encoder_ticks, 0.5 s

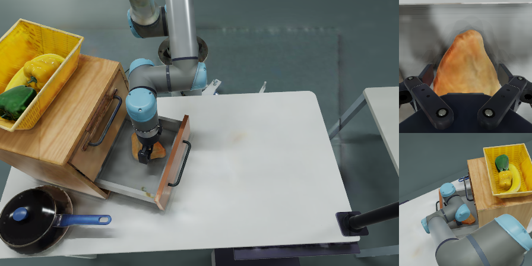R joints 123 -109 -111 -52 87 293, 526 168 49, 1 -7 -100, 98 19 0, 88. Camera 787 497 887, -42 -22 -88, -45 89 -1
3452,812,788,1453,3035,5376,88

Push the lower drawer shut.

3456,834,805,1417,3036,5380,88
